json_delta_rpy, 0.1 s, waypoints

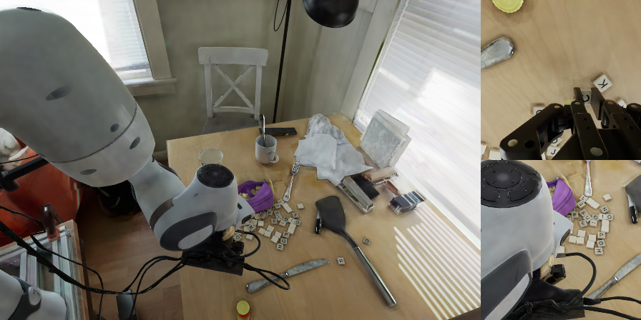R 438 -56 40, -2 1 -100, -77 63 2, 17. Camera 325 -344 723, 37 61 -70, 86 -51 1

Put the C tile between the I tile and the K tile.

{"arm": {"position": {"x": -17.7, "y": 19.6, "z": 5.4}, "rotation": {"roll": -0.5, "pitch": -0.8, "yaw": 19.1}, "grip": 0.00}}
